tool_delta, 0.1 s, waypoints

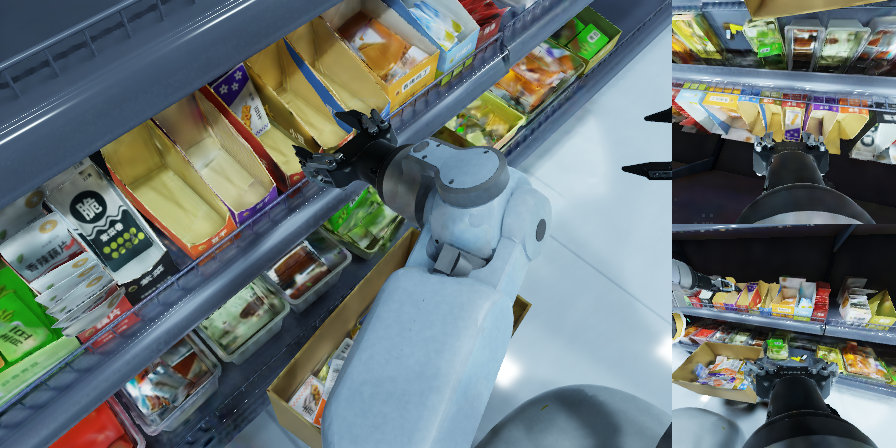R 407 567 487, -68 59 43, 53 0 85, 103. L -24 521 465, -52 44 73, -76 15 -64, 70. Camera 1179, 0 85 53, 100 0 0

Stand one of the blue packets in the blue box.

L578498460514515485501
